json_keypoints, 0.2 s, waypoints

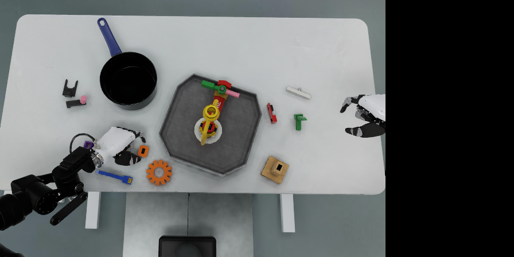R 421 -393 151, -12 69 -71, 98 18 0, 41, tips -53 106 197, -55 182 186, -64 128 153, -84 130 144, -104 131 134. L 367 154 -35, -17 -73 -66, 97 -23 0, 47, tips 39 119 193, 42 189 193, 56 131 159, 76 135 150, 96 137 141. Camera 181 -6 993, 24 0 -97, 2 -100 0
{"right": {"points": [435.8, -475.9, 235.9, 390.9, -398.4, 150.4, 451.2, -387.4, 150.7], "thumb": [-53.3, 106.4, 196.7], "index": [-54.7, 182.5, 185.7], "middle": [-63.5, 128.3, 152.7], "ring": [-84.0, 130.5, 144.2], "little": [-103.6, 130.9, 133.8]}, "left": {"points": [388.0, 241.1, 45.0, 399.8, 146.0, -34.7, 334.5, 161.8, -34.9], "thumb": [38.7, 118.6, 193.4], "index": [42.1, 188.9, 192.8], "middle": [55.7, 130.6, 159.1], "ring": [75.7, 134.5, 150.2], "little": [95.6, 137.5, 140.9]}}

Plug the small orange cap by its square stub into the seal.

{"right": {"points": [436.0, -475.9, 236.1, 388.6, -398.8, 150.6, 453.8, -386.9, 150.9], "thumb": [-53.4, 106.6, 196.7], "index": [-54.8, 181.7, 185.9]}, "left": {"points": [388.1, 240.1, 42.8, 402.3, 144.3, -36.8, 331.8, 161.4, -37.0], "thumb": [38.7, 119.0, 193.3], "index": [42.2, 188.8, 192.8]}}
